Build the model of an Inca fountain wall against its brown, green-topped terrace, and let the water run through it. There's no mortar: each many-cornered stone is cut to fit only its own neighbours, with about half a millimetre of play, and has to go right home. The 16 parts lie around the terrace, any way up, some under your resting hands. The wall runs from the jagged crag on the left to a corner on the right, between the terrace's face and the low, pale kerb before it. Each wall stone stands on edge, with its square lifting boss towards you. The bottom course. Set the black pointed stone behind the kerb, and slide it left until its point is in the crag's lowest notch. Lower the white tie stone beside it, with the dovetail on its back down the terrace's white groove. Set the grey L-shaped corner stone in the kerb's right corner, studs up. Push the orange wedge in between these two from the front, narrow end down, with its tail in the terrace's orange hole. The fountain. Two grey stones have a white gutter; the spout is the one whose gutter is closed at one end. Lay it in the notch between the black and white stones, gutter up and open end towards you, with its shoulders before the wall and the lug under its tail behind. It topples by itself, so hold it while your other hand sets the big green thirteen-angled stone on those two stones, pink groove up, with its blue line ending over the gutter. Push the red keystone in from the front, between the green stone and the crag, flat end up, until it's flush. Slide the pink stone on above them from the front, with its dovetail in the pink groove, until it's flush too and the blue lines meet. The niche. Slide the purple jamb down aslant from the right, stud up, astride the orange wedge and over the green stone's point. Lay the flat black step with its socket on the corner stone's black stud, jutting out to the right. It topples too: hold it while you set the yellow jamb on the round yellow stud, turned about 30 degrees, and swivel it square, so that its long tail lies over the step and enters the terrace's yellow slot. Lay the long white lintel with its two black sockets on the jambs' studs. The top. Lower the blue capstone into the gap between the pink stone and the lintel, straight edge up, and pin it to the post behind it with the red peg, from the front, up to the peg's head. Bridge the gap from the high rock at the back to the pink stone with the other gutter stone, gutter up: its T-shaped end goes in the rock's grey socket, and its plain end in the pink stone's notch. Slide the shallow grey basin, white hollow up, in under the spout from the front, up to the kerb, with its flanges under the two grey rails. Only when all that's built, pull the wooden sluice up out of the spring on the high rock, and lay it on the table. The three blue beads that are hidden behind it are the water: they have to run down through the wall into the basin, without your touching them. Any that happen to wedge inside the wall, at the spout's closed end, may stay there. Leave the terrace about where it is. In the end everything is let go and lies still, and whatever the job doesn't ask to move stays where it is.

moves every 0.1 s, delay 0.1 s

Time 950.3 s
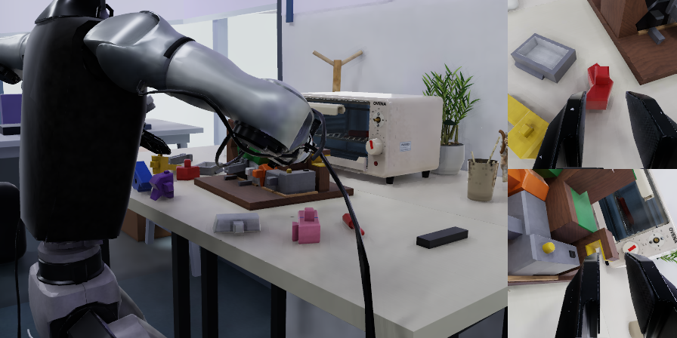C511 R522530476523516596552415502019e505509389 L455542528586550515517501401030e390493495

R530491471503508513500
R529490470504507512500
R529491468505507511500
R529491467505507510500
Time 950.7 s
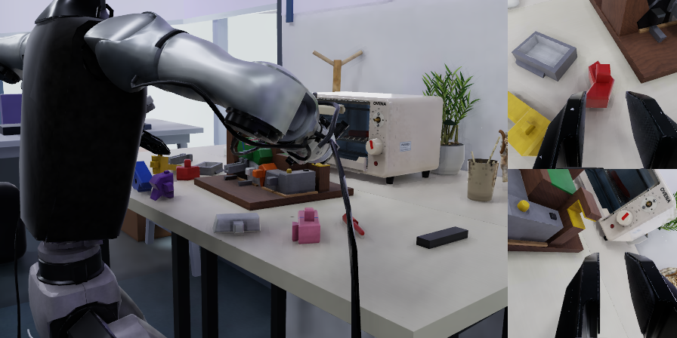C511 R531529466529519594564423496019e503505383 L455542529585550515517501401030e390493495

R520491479504505507500
R519492478505504506500
R521493473505505506500
R527494464505507507500
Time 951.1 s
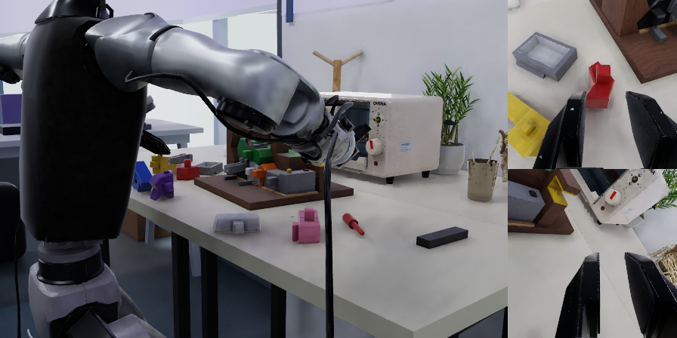C511 R538529457532519593571430489019e501502380 L455542529585550515517501401030e390493495

R520492475505505505500
R518492474506505504500
R519493469506505504500
R522494461506507505500
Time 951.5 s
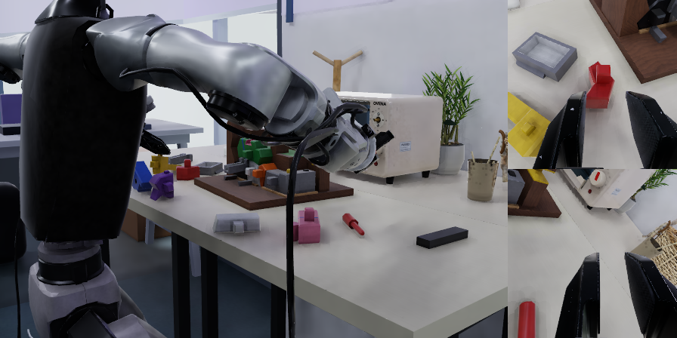C511 R543529448536517592576437483019e500501377 L455542529585550515517501401030e390493495

R518492472505506502500
R516493471505506501500
R515495467506506501500
R516496461506507502500
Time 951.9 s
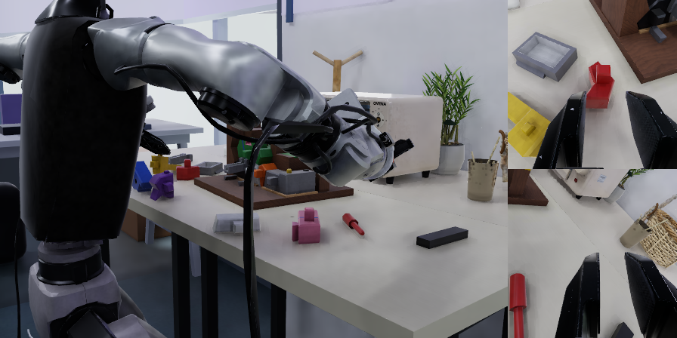C511 R548529436541515590578443474019e498501375 L455542529585550515517501401030e390493495

R513494469506506500500
R509495475506506499500
R506497478505507498500
R504499480504507497500
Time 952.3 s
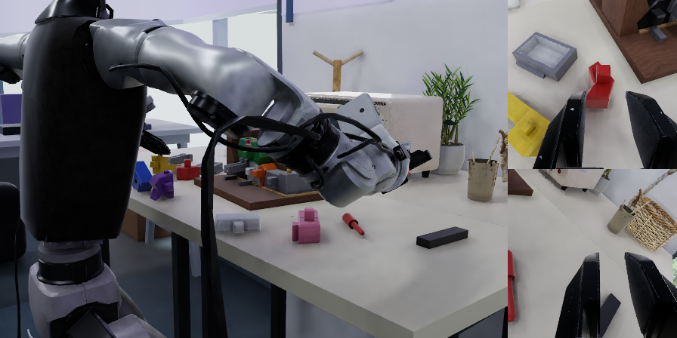C511 R551530427546511588577446467019e496503374 L455542529585550515517501401030e390493495

R504498483504506497500
R504497485504505497500
R503498486503504498500
R504498487503504498500
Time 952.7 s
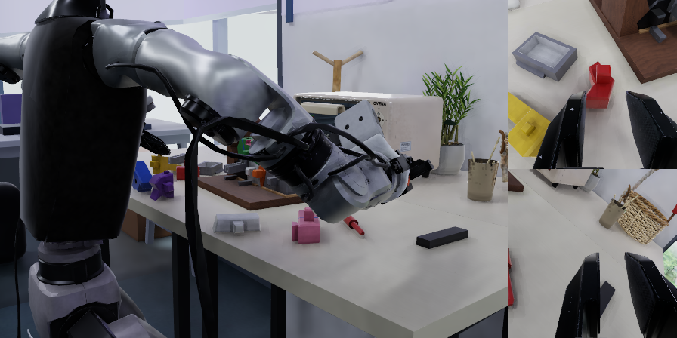C511 R551531423550508586575446462019e495504374 L455542529585550515517501401030e390493495

R503498487502504498500
R503499487502504498500
R503498489501504498500
R504496491501503498500
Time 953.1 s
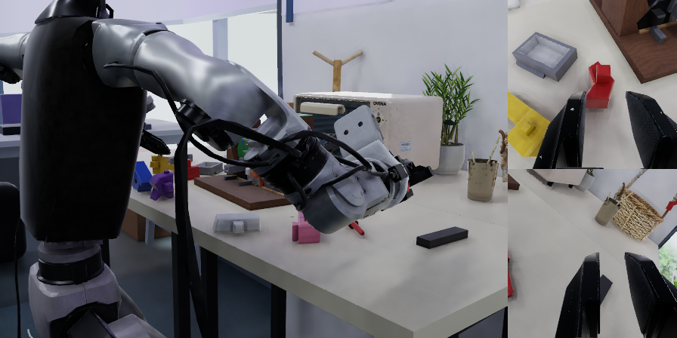C511 R551531420552505585573446458019e494505373 L455542529585550515517501401030e390493495

R503497494
R502497495
R502497495
R502497495
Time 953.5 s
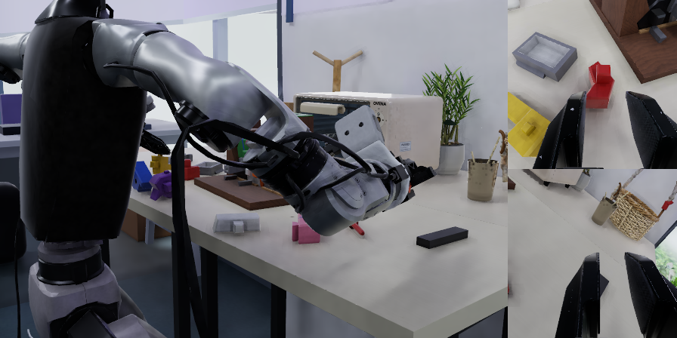C511 R551531420553505585573446458019e494506373 L455542529585550515517501401030e390493495

R502497496
R502498497
R501499498
hold
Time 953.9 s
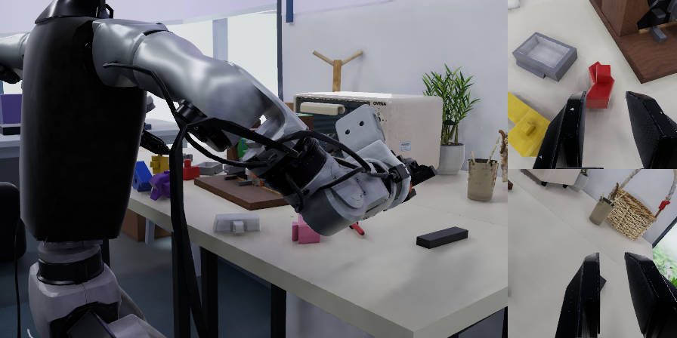C511 R551530419554504584572446457019e494506373 L455542529585550515517501401030e390493496

hold
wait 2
L509505502
L516509503
L515512502
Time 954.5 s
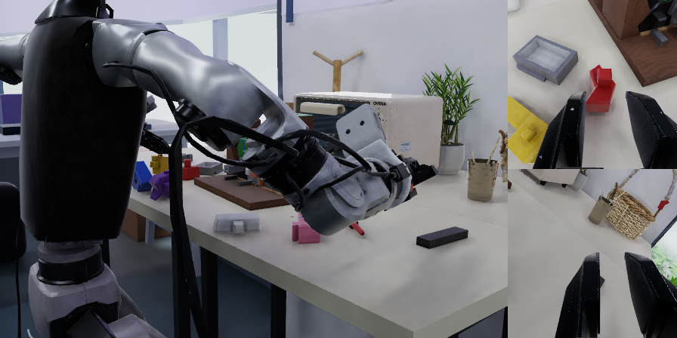C511 R551530419554504584572445457019e494505373 L458542530586549515517502401030e390494496

L509515500498500502500
L507514501
L507512501
L505510500
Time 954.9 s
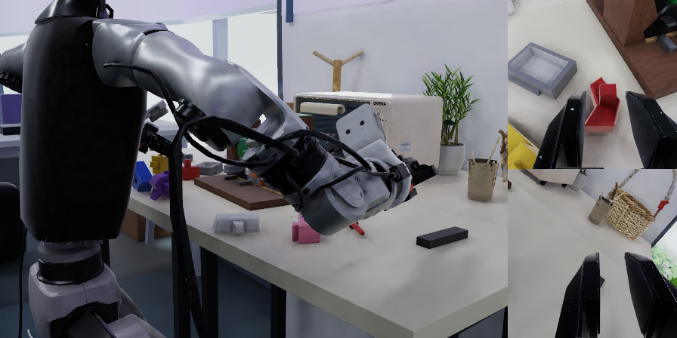C511 R551530419554504584572445457019e494505373 L463546531586549515516501401030e393498499

L503507500
L504506500
L506505500
L507505500
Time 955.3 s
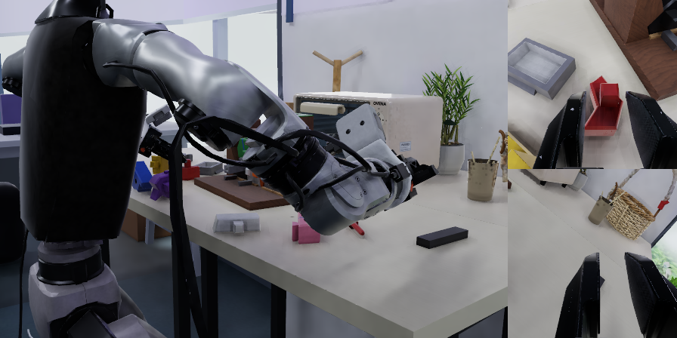C511 R551530419554504584572445457019e494505373 L464547531586549515516501401030e395500499

L505505500
L503504500
L502503500
hold
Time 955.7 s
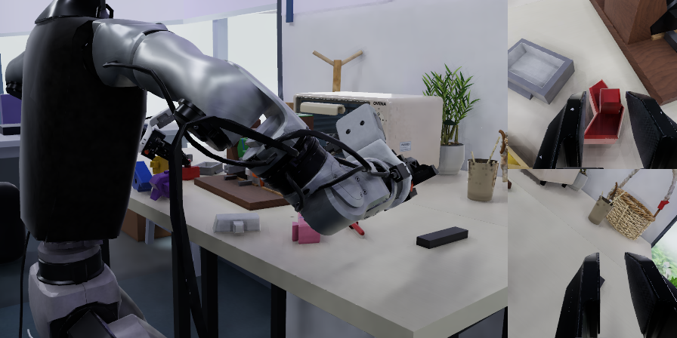C511 R551530419554504584572445457019e494505373 L466549531585550515516501401030e396502500

hold
hold
hold
hold
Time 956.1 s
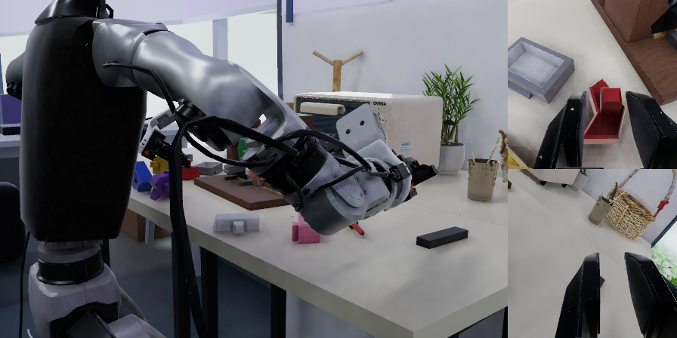C511 R551530419554504584572445457019e494505373 L466549531585550515516501401030e396502500

L501499499500500500476
L500499499500500500476
L501499499500500500488
L500499500500500500493
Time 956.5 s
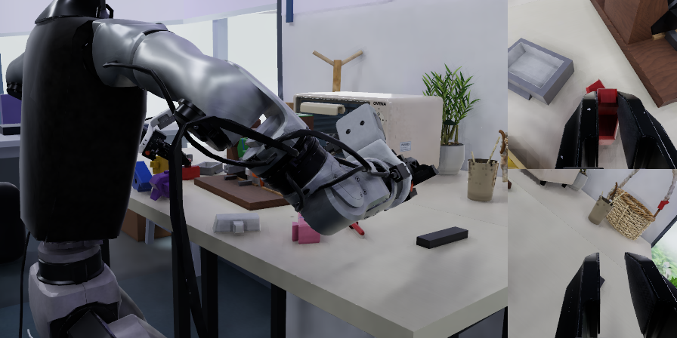C511 R551530419554504584572445457019e494505373 L466549531585550515517501401014e396502500

L500500500500500500493
L500500500500500500493
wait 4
L500494500
L500488500
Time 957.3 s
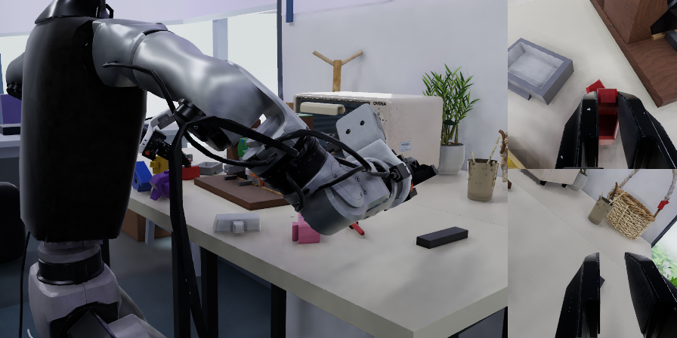C511 R551530419554504584572445457019e494505373 L466549531585550515516501401014e396502500

L503484497504505501490
L507483495509509501490
L507488494513513503490
L506492495515516504490
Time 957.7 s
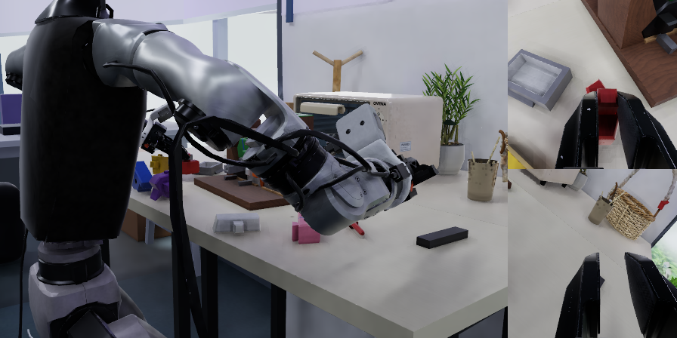C511 R551530419554504584572445457019e494505373 L466545530584552512510507401014e396498501

L504495496516516504490
L503497497516516505490
L502499496516516505490
L503498497516517505490
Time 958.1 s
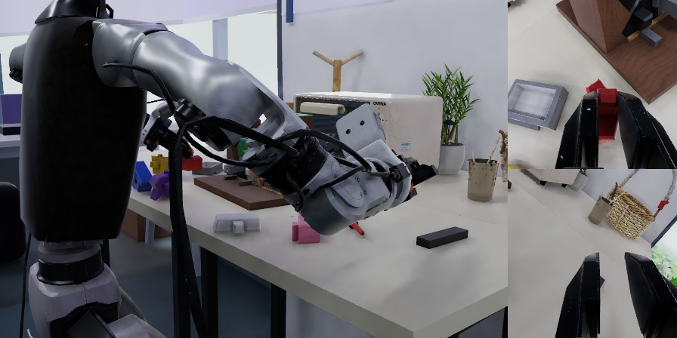C511 R551530419554504584572445457019e494505373 L468543527583556505487527404014e397495502

L502499496516517505490
L502499496516517506490
L502500496516516506490
L502499496516516506490
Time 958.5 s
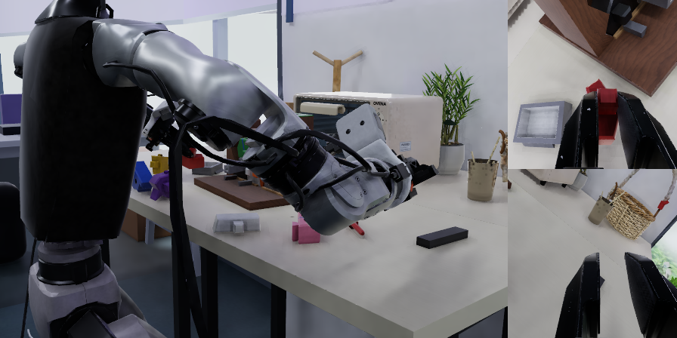C511 R551530419554504584572445457019e494505373 L469542526580560500469541414014e399494503

L502500496516516506490
L502499496516517506490
L503499496516517506490
L502500496516516506490
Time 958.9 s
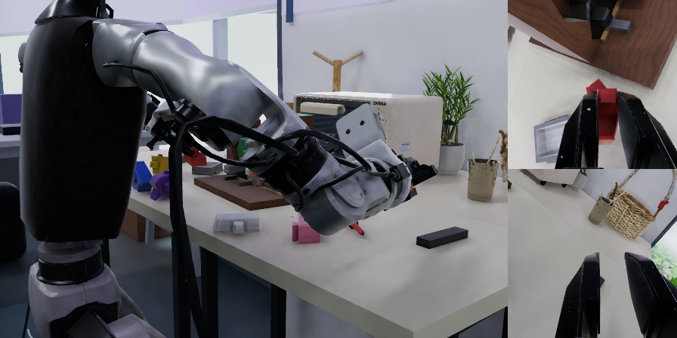C511 R551530419554504584572445457019e494505373 L470542524576565496451553431014e401492504

L502500496516516506490
L502500495515516506490
L503499494515517506490
L502500495516516506490
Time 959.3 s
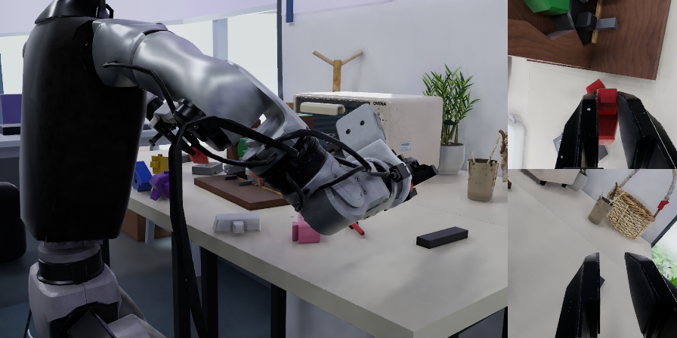C511 R551530419554504584572445457019e494505373 L471541523570571495436560452014e403491505

L502500495516516506490
L503500495516517506490
L504500496516517506490
L502501496516516506490
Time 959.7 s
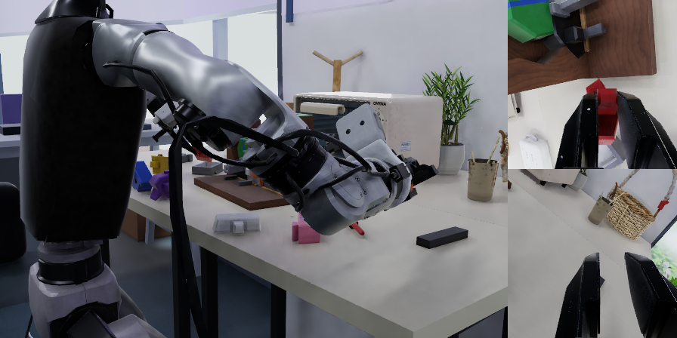C511 R551530419554504584572445457019e494505373 L473540521564577496424563481014e404491506

L501502495515516507490
L502500495515516506490
L504499496515516506490
L503501496515516506490
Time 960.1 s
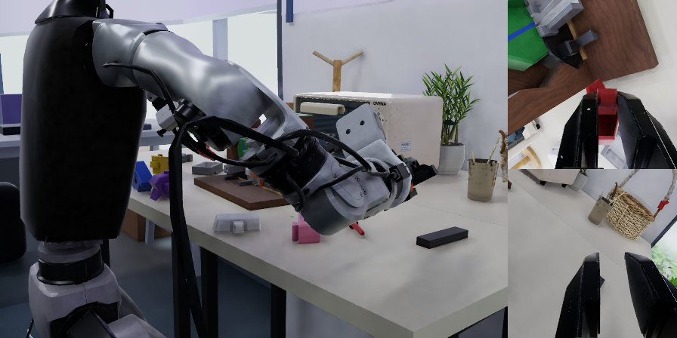C511 R551530419554504584572445457019e494505373 L474540520559581499419559504014e406491507

L503501496516517506490
L502502496516517507490
L502501496516516507490
L503501496515516506490
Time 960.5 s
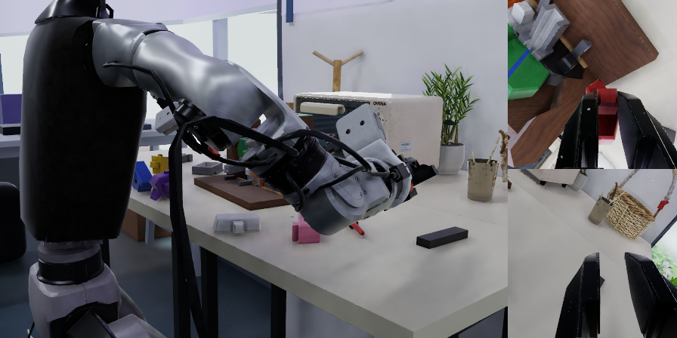C511 R551530419554504584572445457019e494505373 L476540518553585503419550531014e408492508

L502501497516516506490
L503501497516517506490
L503500497516516506490
L503500497515516506490
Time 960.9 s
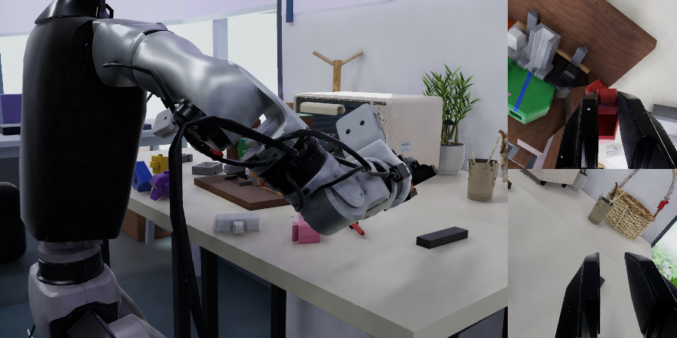C511 R551530419554504584572445457019e494505373 L477540517549587509425537554014e411494509

L503501497516516507490
L503501498516517507490
L503501498516517506490
L502501499516516506490
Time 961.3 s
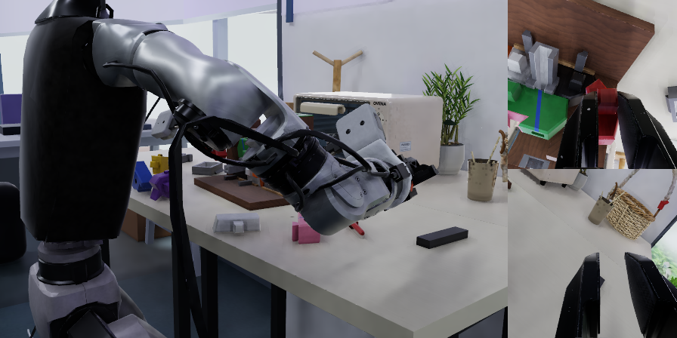C511 R551530419554504584572445457019e494505373 L478539515545588516435520574014e414495510

L504501498513513505490
L507500499511511504490
L508500499509509504490
L507500500507507503490
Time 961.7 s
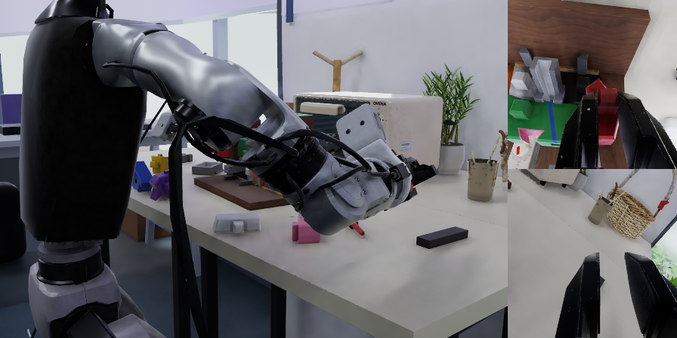C511 R551530419554504584572445457019e494505373 L480539514544587522449504586014e418496511

L503501501504503502490
hold
L502499501
L502499501
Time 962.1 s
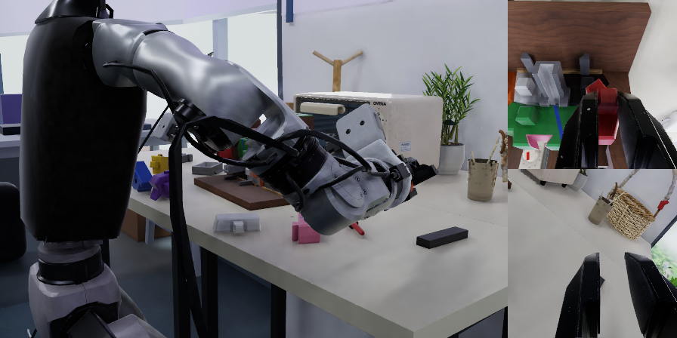C511 R551530419554504584572445457019e494505373 L481540514543587523451501587014e419497511

L502499500
L502499500
hold
hold
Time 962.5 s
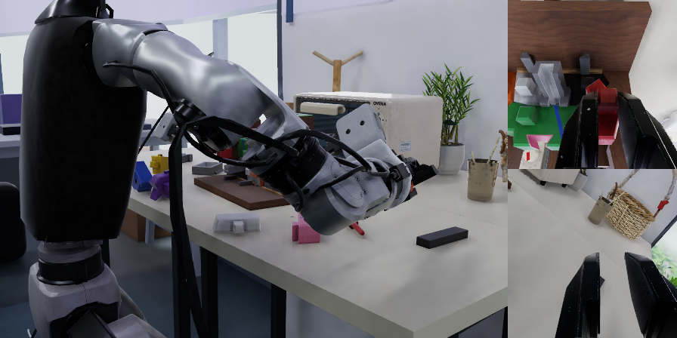C511 R551530419554504584572445457019e494505373 L481540514543587523451500587014e420497511

hold
hold
L503500501
L505501501500501499490
L506501502
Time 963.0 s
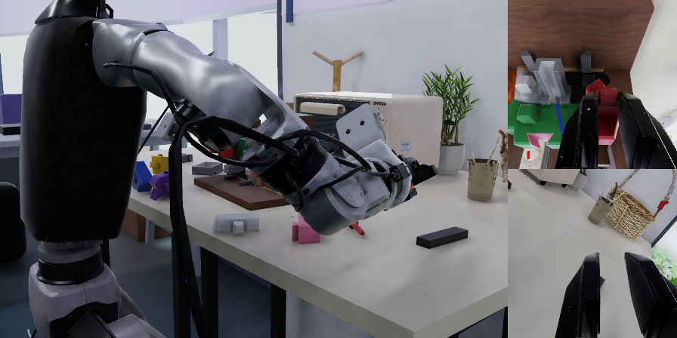C511 R551530419554504584572445457019e494505373 L482540514543587524451501587014e420497511

L504502503
L504501502
L503501502
L503501502
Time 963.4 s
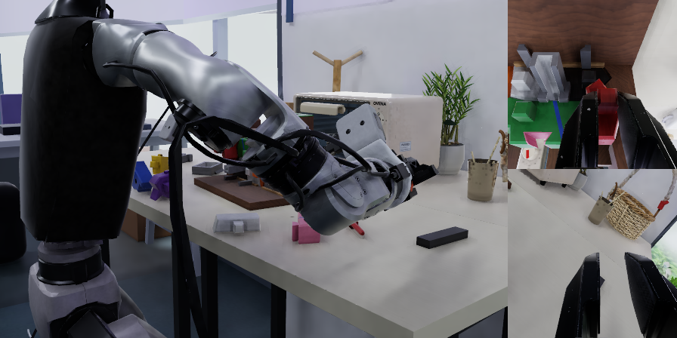C511 R551530419554504584572445457019e494505373 L483540515544587524452501587014e422498511

L503501502
L503501502
L503500501
L504500502
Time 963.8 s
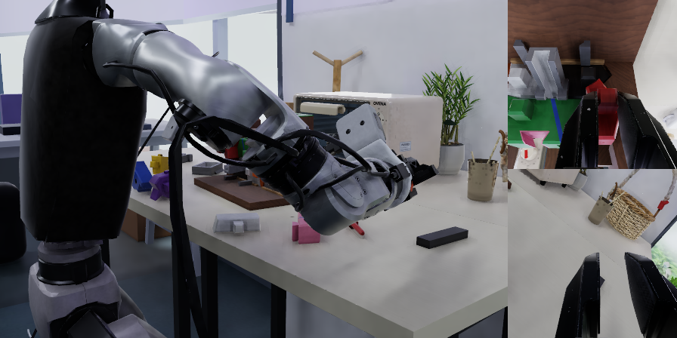C511 R551530419554504584572445457019e494505373 L485540516544587524451500587014e423499512

L506500503
L505501503
L504501503
L505501503
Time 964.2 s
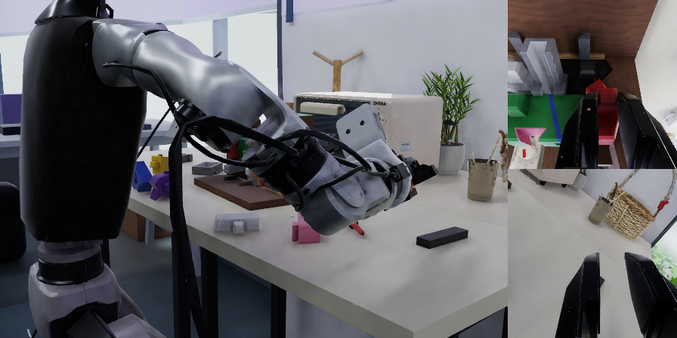C511 R551530419554504584572445457019e494505373 L487540517544587524451500587014e425499512

L505500502
L505500503
L505500504
L505500502
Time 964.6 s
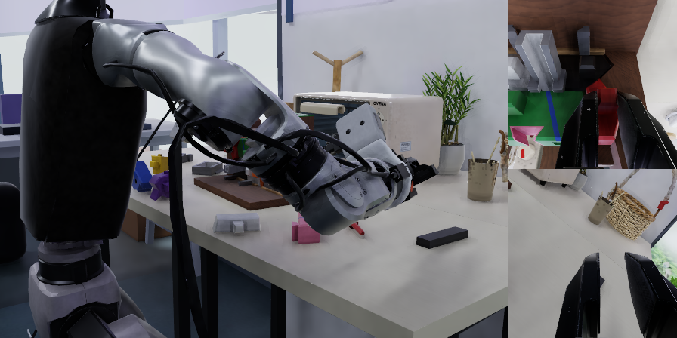C511 R551530419554504584572445457019e494505373 L488540518544587524451501587014e427499512

L503500503501500500490
L503499502
L504498502501500499490
L504497502
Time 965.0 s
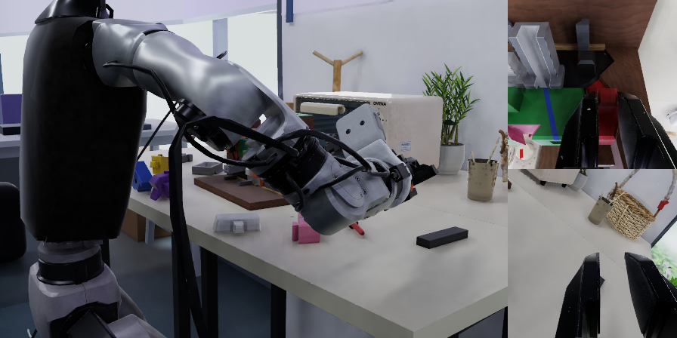C511 R552530419554504584572445457019e494505373 L489540519544587524452500588014e428499512

L504497502
L504498502
L500500500500500500490
hold
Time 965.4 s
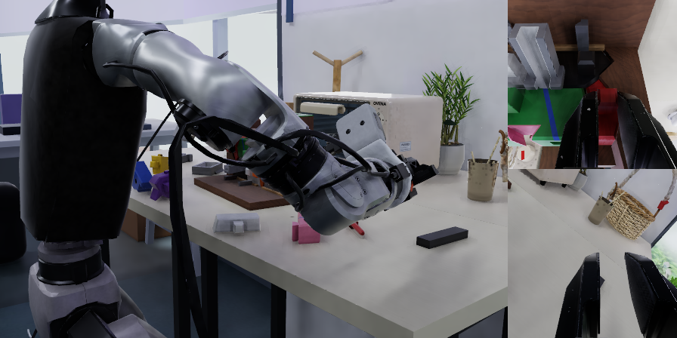C511 R552530419554504584572445457019e494504372 L489540519543587524452500588014e428499512

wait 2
R494500498497497506500
R488500497495494513500
R478503496493492518512 L500499500500500500521
R470508498494492520512 L501499500500500499521
R463512499493492520507 L500499500500500500516
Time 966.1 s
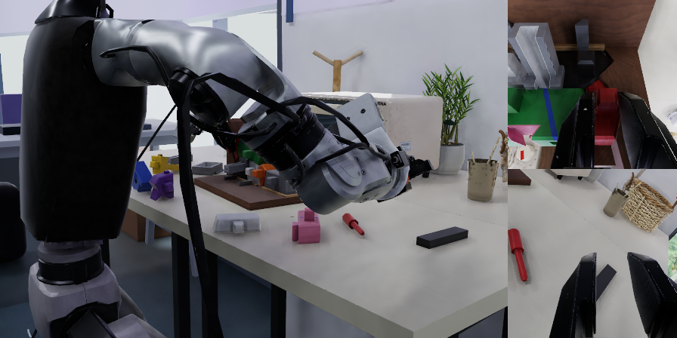C511 R546531417545520587583455467029e493497371 L489540519543587524452500588031e429499512

R460514501494492519500
R471511502496494513500
R470512502496494514500 L498497498
R466515501495494515500 L497493498
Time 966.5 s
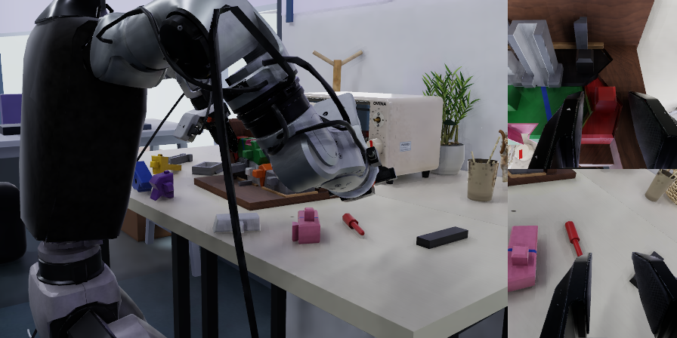C511 R535534417534532589592468477029e492489370 L489540519543587525451499587033e428499512

R472513500495495513500 L497494496
R473514501495495514500 L493483492
R473515501494494515500 L487473489
R477514500494495513500 L489475490
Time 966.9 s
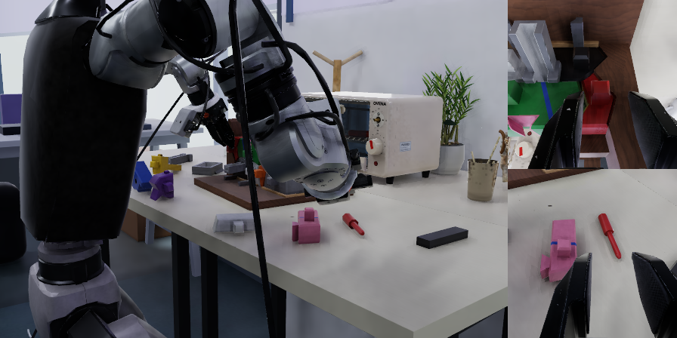C511 R525538418522542588597482485029e492485371 L486534519542587527451497587033e426496512

R483513501495495513500 L487484503497501499500
R487512501494495513500 L483490517
R489511502494495513500 L478490527
R492507501496497509500 L478495531
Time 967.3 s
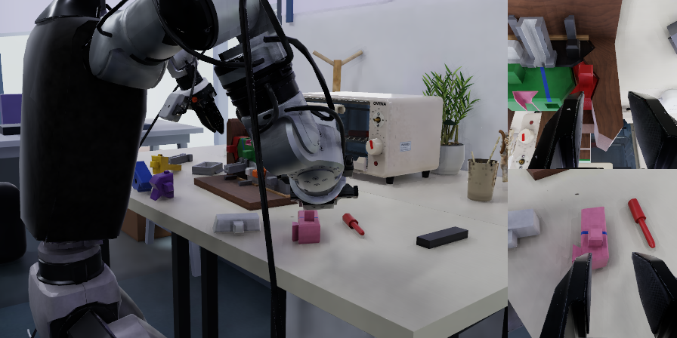C511 R521541419511548587599493491029e492484371 L482530521543587524452500588033e422492512

R496504500498499505500 L479498532
R498502499 L479499533
R499501499 L485498524
L487501521
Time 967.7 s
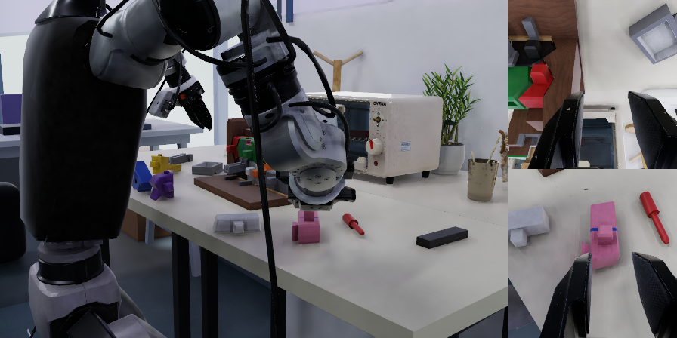C511 R520542419507551586600499492029e492484371 L475529532544587523453500588033e417490511

R499502500 L489504517
R499501500 L488505518
L490503516
L492502514
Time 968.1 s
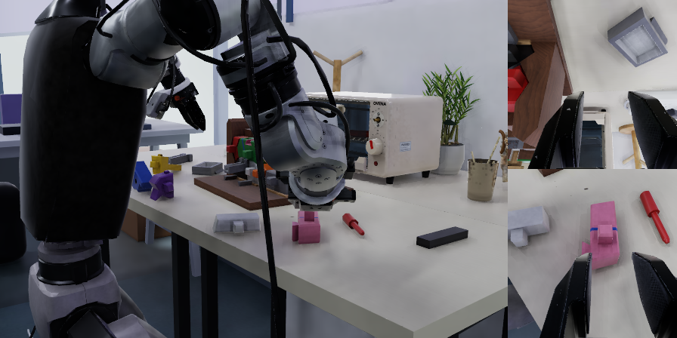C511 R520542419507551586600499492029e492484371 L472531536544587522453501588033e416490511

L493502512
L492504510
L492504510
L493504510
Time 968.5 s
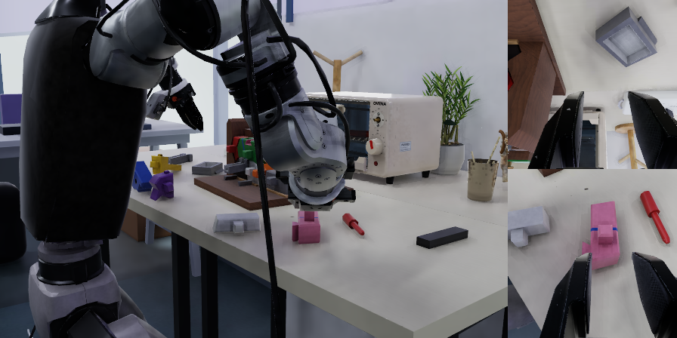C511 R520542419507551586600499492029e492484371 L470531539544587523453501588033e415490510

L494503509
L495502506
L496501504e498495499
L497501503
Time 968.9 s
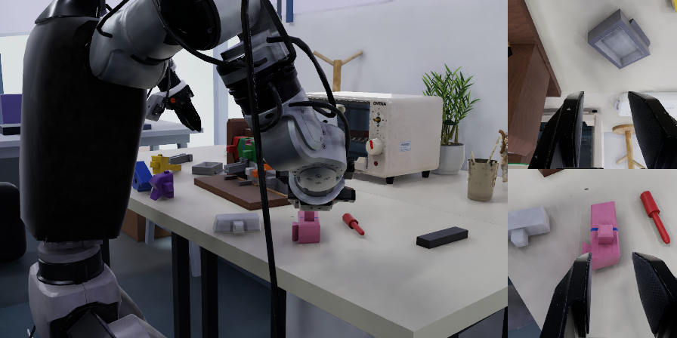C511 R520542419507551586600499492029e492484371 L469532541544587523453500588033e415490510

L498502501
L499503499
hold
hold
